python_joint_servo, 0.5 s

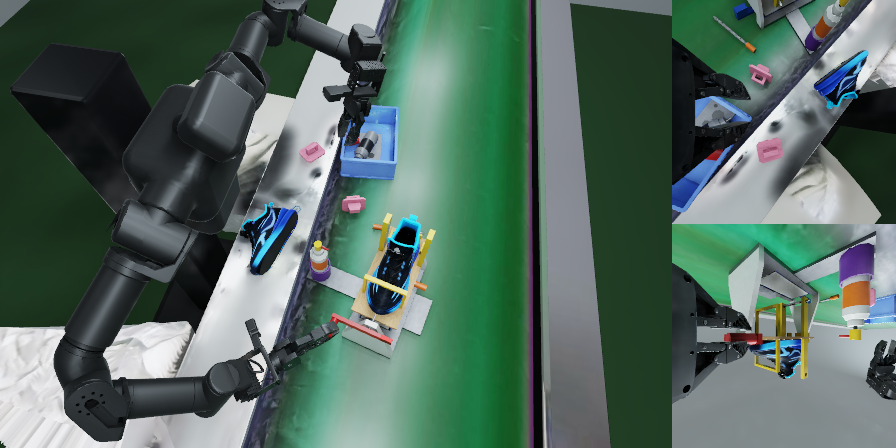R joints 33 -62 11 -106 55 -15 -38, 354 -215 171, 72 69 0, -1 0 100, 20. L joints 49 81 39 -103 4 -45 -87, 243 403 192, -23 -25 -94, -65 76 -4, 41. Camera 441 -513 1197, -13 50 -86, 97 24 -1
right.servo_j([0.571, -1.083, 0.191, -1.852, 0.966, -0.257, -0.669])
right.gripper.move(0.020)
left.servo_j([0.857, 1.410, 0.685, -1.799, 0.065, -0.785, -1.510])
left.gripper.move(0.041)

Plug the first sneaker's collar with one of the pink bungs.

right.gripper.move(0.000)
left.servo_j([0.983, 1.320, 0.737, -1.691, 0.059, -0.899, -1.502])
left.gripper.move(0.040)
